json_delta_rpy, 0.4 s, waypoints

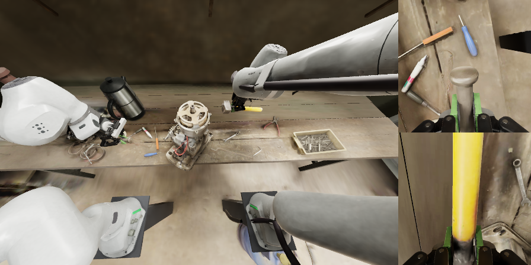R 527 -239 179, 12 14 -98, -98 -11 -14, 28. L 327 359 181, -1 -19 -98, -99 16 -2, 19. Camera 68 -19 697, 49 -1 -87, -3 -100 0

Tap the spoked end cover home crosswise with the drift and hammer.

{"right": {"position": {"x": 12.4, "y": -10.2, "z": -53.6}, "rotation": {"roll": -8.1, "pitch": 7.0, "yaw": -5.4}, "grip": 0.00}, "left": {"position": {"x": -10.2, "y": 41.7, "z": -61.9}, "rotation": {"roll": 12.6, "pitch": -0.9, "yaw": 4.4}, "grip": 0.00}}
